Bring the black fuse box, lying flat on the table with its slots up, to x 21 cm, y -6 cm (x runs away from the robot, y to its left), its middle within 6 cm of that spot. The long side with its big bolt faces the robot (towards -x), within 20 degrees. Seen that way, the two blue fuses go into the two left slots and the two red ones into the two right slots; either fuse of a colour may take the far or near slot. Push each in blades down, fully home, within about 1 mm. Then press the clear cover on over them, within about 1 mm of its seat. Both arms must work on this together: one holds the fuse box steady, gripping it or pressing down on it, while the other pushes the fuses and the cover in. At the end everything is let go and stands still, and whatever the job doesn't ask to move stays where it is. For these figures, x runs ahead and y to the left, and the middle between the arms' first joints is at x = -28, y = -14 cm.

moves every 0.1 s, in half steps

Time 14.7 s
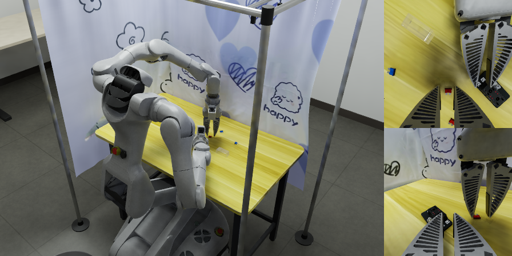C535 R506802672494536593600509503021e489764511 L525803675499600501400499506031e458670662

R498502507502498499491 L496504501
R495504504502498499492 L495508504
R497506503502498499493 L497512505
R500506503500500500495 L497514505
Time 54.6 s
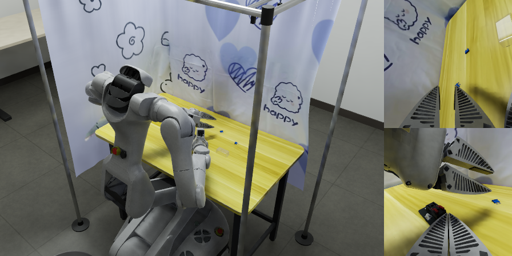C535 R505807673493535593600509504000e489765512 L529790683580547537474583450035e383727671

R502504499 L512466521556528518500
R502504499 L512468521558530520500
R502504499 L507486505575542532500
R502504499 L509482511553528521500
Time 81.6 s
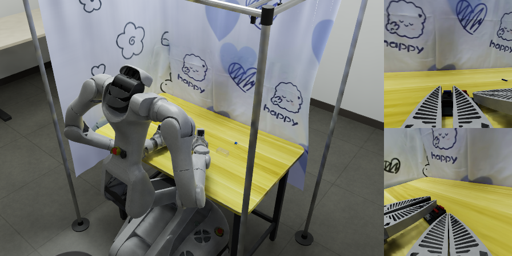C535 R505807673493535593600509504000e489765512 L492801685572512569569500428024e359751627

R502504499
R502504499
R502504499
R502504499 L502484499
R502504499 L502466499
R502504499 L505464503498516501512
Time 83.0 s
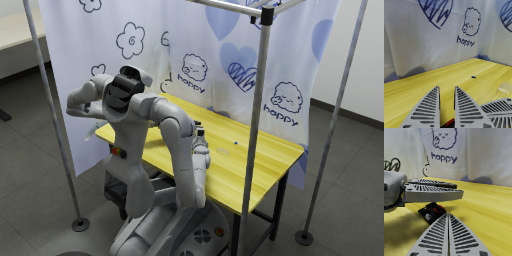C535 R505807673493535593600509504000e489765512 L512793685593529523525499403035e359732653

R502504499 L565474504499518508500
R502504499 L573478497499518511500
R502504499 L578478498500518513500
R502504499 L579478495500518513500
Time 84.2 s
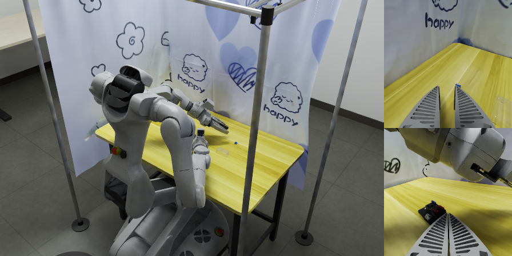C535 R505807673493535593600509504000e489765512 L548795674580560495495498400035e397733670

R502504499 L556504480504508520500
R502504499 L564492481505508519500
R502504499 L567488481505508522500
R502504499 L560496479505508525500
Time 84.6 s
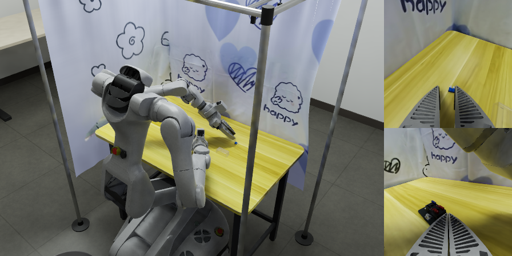C535 R505807673493535593600509504000e489765512 L558800668567574491489498401035e418728673

R502504499 L551486487505506516500
R502504499 L544488490505506519500
R502504499 L535498489506504523500
R502504499 L538488492507502518500
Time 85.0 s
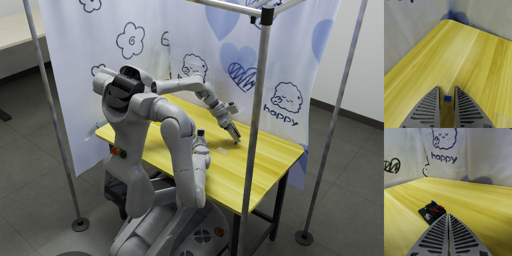C535 R505807673493535593600509504000e489765512 L564802664554584491486498401035e438717671

R502504499 L526486494505502509500
R502504499 L519492498504502517500
R502504499 L514500499504502527500
R502504499 L523484502507502518500
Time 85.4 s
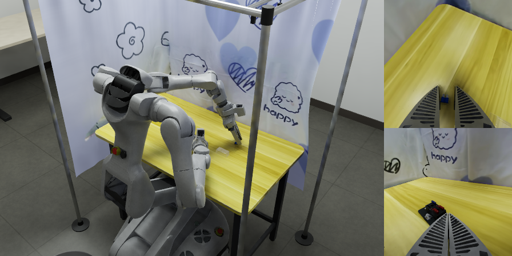C535 R505807673493535593600509504000e489765512 L566804663540591492484498401035e453706665

R502504499 L522482505505502503500
R502504499 L513496503e509480495
R502504499 L509504505e503488500
R502504499 L510498510
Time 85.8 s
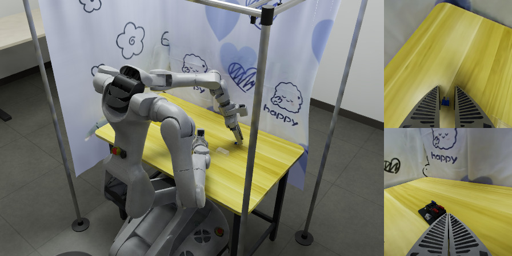C535 R505807673493535593600509504000e489765512 L567804663538592493483499401035e457701662

R502504499 L508502504
R502504499 L508502501
R502504499 L506500501
R502504499 L507496499
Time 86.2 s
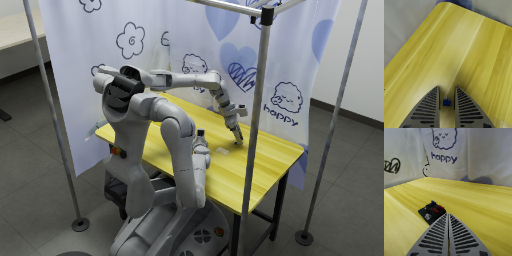C535 R505807673493535593600509504000e489765512 L567805663538592493484499401035e457702662

R502504499 L507496499
R502504499 L507496499
R502504499 L507496499
R502504499 L506496498
R502504499 L504496499
R502504499 L504498499
R502504499
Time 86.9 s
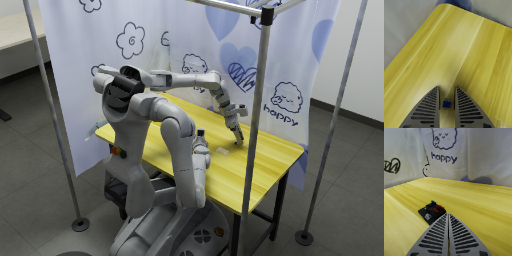C535 R505807673493535593600509504000e489765512 L568805663539592493483499401035e457702662

R502504499
R502504499
R502504499
R502504499
R502504499 L491500502500502500496
R502504499 L484500503500506503500
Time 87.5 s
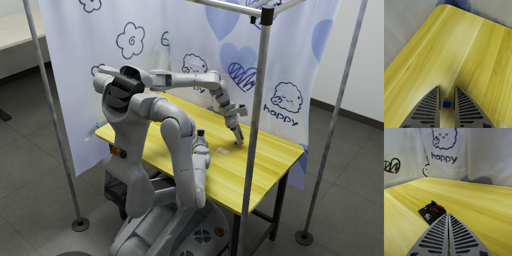C535 R505807673493535593600509504000e489765512 L567805663539592492482499402032e457702663

R502504499 L480502504500510503500
R502504499 L485498510501510502500
R502504499 L483498511504508502500
R502504499 L484496508504508502500
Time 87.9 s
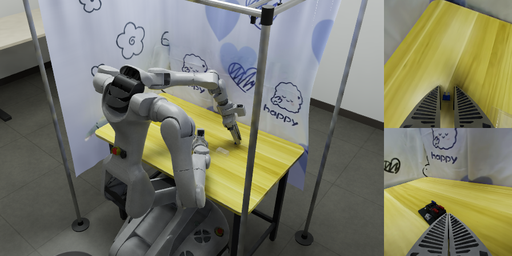C535 R505807673493535593600509504000e489765512 L564805663537592490476499403031e455700665

R502504499 L481498508503510503500e495480509
R502504499 L480500511503510503500e495478509
R502504499 L494494508
R502504499 L498500501
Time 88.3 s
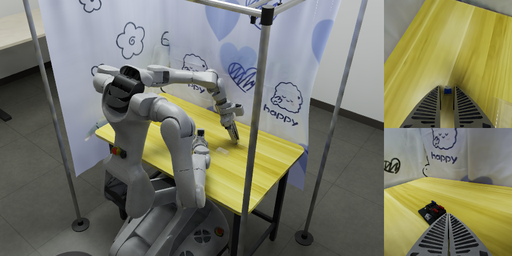C535 R505807673493535593600509504000e489765512 L561805665535593489471500404031e455698666

R502504499 L500504497
R502504499 L497508497
R502504499 L497508497
R502504499 L497508500
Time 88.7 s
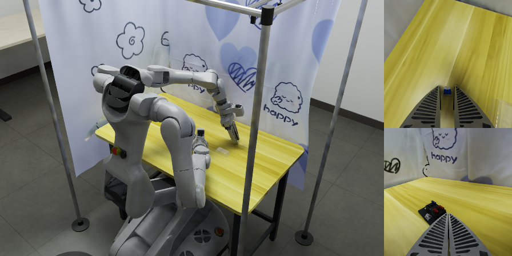C535 R505807673493535593600509504000e489765512 L561806664535593489471500404031e455698666

R502504499 L497508500
R502504499 L497508500
R502504499 L497506500
R502504499 L497506500
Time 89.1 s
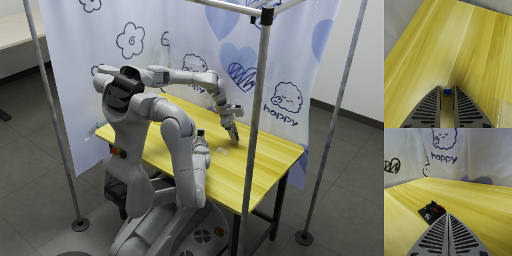C535 R505807673493535593600509504000e489765512 L561806664535593489471500404031e455698666

R502504499 L497506500e503490500
R502504499 L497506500e504488499
R502504499 L503498503
R502504499
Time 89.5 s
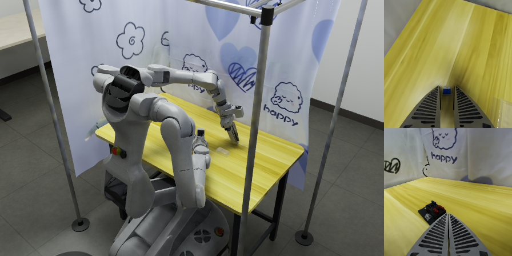C535 R505807673493535593600509504000e489765512 L561807664535593489471500404031e455697666

R502504499 L501500502500500500495
R502504499 L500500500500500500495
R502504499 L500500500500500500492
R502504499 L499500498500500500492
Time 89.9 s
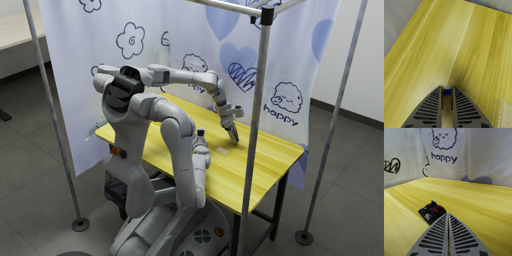C535 R505807673493535593600509504000e489765512 L561807664535593489471500404021e455697666

R502504499 L499500498500500500492
R502504499 L499500498500500500492
R502504499 L498500501500500500493
R502504499 L498500501498500501493
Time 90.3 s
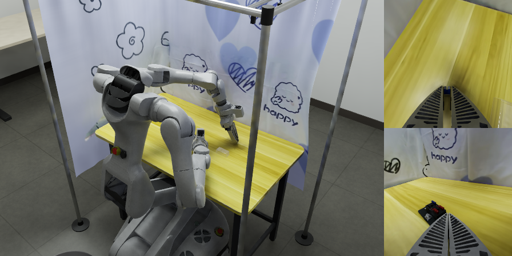C535 R505807673493535593600509504000e489765512 L561807664535593489471499404015e455697666

R502504499 L499500498498500501495
R502504499 L501500502500500500495
R502504499 L501496502502500499506
R502504499 L500492500
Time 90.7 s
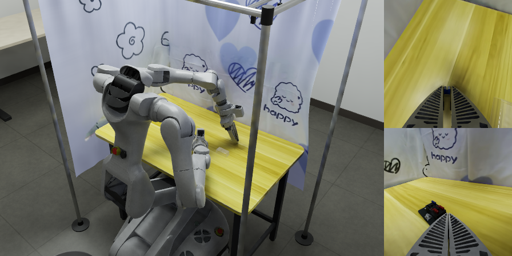C535 R505807673493535593600509504000e489765512 L561806665535593490471500404015e455696666

R502504499 L477490501498514501500
R502504499 L455492505498528501500
R502504499 L447488520502530499500
R502504499 L438490522500526497500
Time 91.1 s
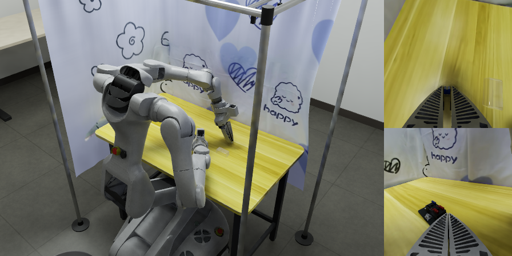C535 R505807673493535593600509504000e489765512 L552806664532593482454499411015e448694672

R502504499 L434494523500524497500
R502504499 L432496522502522499500
R502504499 L440498518500528500500
R502504499 L447500517500534500500
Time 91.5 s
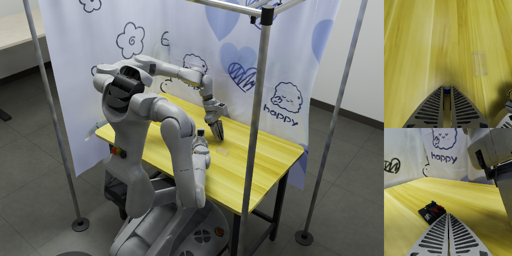C535 R505807673493535593600509504000e489765512 L538806667528593476438498422015e438691678

R502504499 L475500513502520499500
R502504499 L495500509
R502504499 L500504503
R502504499 L500506503
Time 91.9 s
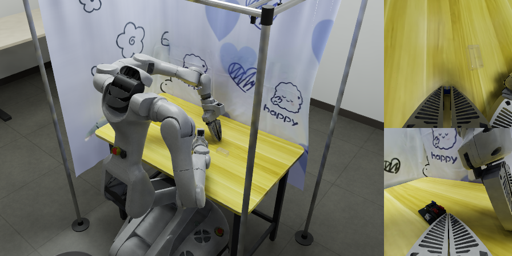C535 R505807673493535593600509504000e489765512 L536806668527593475434499425015e437690679

R502504499 L498506504
R502504499 L498506504
R502504499 L498504504500500500516
R502504499 L498504504500500500516
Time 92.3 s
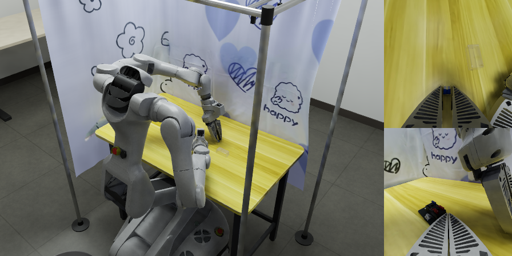C535 R505807673493535593600509504000e489765512 L536807668527593475434499425025e437691679

R502504499 L499502506501500502510
R502504499 L501502504
R502504499
R502504499
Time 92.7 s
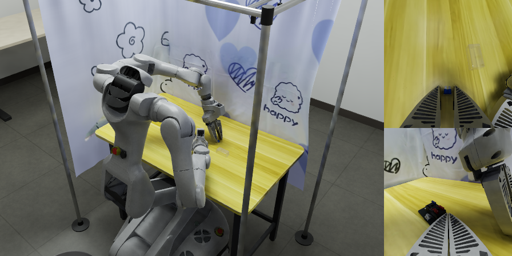C535 R505807673493535593600509504000e489765512 L536807668527593475434499425030e437691679

R502504499
R502504499 L498492501
R502504499 L498482501
R502504499 L492474512511506491500
R502504499 L486468524522512479500
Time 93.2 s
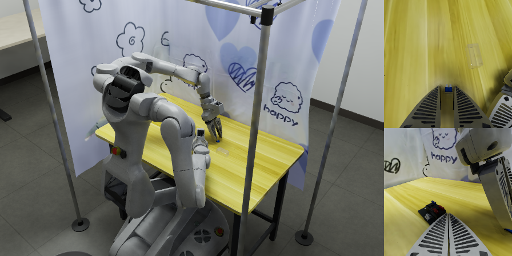C535 R505807673493535593600509504000e489765512 L535803670530593480431507428030e433689681

R502504499 L472466541525514480500
R502504499 L464466550522512482500
R502504499 L473472540517508486500e430498516
R502504499 L472474541517508486500e429502511
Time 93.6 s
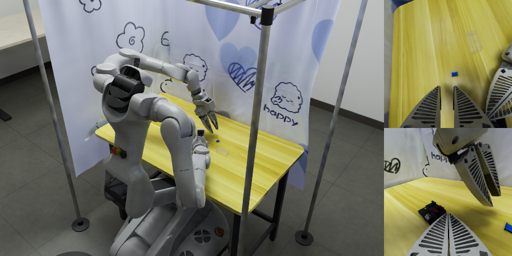C535 R505807673493535593600509504000e489765512 L529797679540591492428526436030e417686685

R502504499 L463478546520510484500
R502504499 L469482535515508487500
R502504499 L479484525518508488500
R502504499 L485484525526512484500
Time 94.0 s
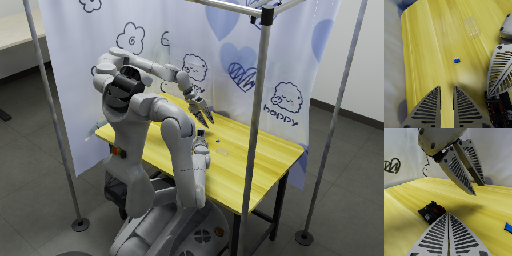C535 R505807673493535593600509504000e489765512 L524794687549587502427542446030e405685686

R502504499 L489490512539548491500
R502504499 L497494500551582499500
R502504499 L505490493554592503500
R502504499 L504490499555592504500e503490500
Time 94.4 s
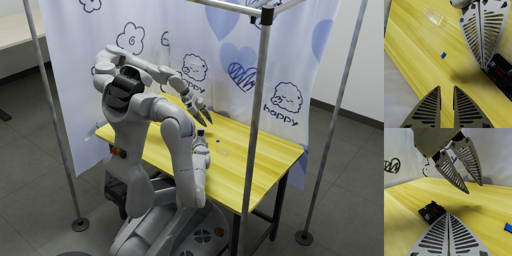C535 R505807673493535593600509504000e489765512 L522794688553585506415552511030e402682686

R502504499 L502492496555592504500e507492499
R502504499 L494506489552592507500
R502504499 L498502491555592507500
R502504499 L502494496556592506500
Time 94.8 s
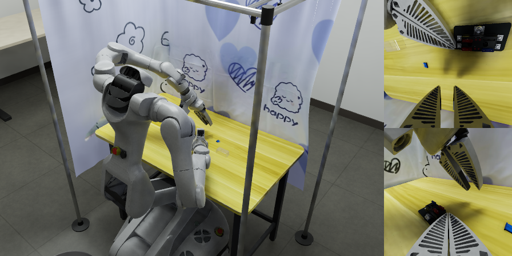C535 R505807673493535593600509504000e489765512 L521795688554584506446529579030e405678686

R502504499 L502496493555592507500
R502504499 L501496494555590507500e513488497
R502504499 L499496493553592505500e504492499
R502504499 L493506485549586506500
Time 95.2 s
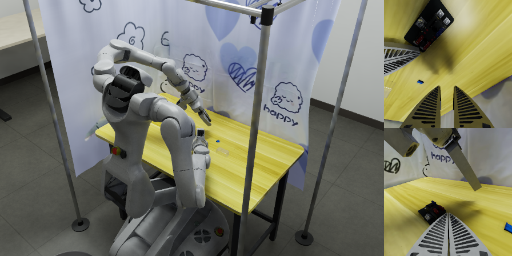C535 R505807673493535593600509504000e489765512 L522794690554584505506490599030e409675685

R502504499 L493504488533558506500
R502504499 L505498483514532514500
R502504499 L509502480509522526500
R502504499 L520506474510522531500
